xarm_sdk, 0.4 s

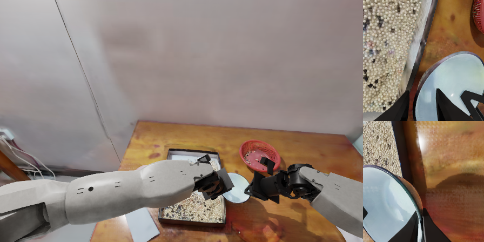R 465 -187 106, 28 40 -87, -22 -86 -46, 5. L 473 -89 117, 29 -41 -86, 22 -85 48, 30. Base. Camera 155 60 729, 74 -1 -67, -1 -100 1
right.set_servo_cartesian([464.9, -186.5, 106.4, -152.0, -8.8, -19.1])
right.set_gripper_position(49)
left.set_servo_cartesian([472.7, -89.5, 116.6, 151.2, -9.3, 19.6])
left.set_gripper_position(283)
base.move(0.0, 0.0, 0.0)

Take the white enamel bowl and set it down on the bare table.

right.set_servo_cartesian([469.7, -186.4, 108.3, -151.3, -9.3, -19.7])
right.set_gripper_position(0)
left.set_servo_cartesian([460.6, -81.5, 132.4, 150.6, -9.1, 19.4])
left.set_gripper_position(299)
base.move(-0.3, 0.0, 0.0)
